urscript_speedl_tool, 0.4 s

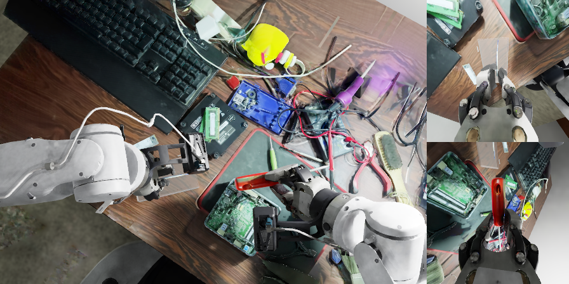R 112 777 122, -56 69 47, -8 -60 79, 24. L -101 839 134, 25 96 7, 19 2 -98, 2. Camera 894, 0 97 24, 100 0 0

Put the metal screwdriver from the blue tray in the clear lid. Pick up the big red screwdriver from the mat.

speedl(in_tool([0.038, 0.017, 0.009, 0.02, 0.20, -0.39]), a=5) # right
rq_move(255) # right
speedl(in_tool([-0.042, 0.018, 0.044, -0.02, -0.02, -0.11]), a=5) # left
rq_move(255) # left
